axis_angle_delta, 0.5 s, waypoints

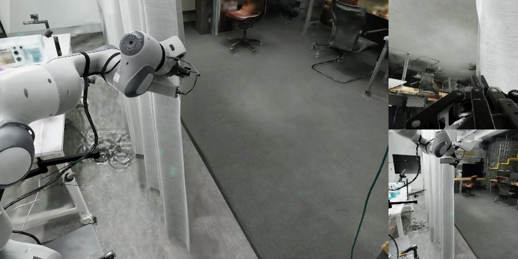R 668 316 542, 65 42 -63, -55 84 -1, 3. Camera 201 -496 1027, 42 66 -62, 84 -54 0

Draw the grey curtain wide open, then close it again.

position: 0.3 0.5 -0.1; rotation: -0.21 0.79 -0.58 1.7; gripper: 0.0
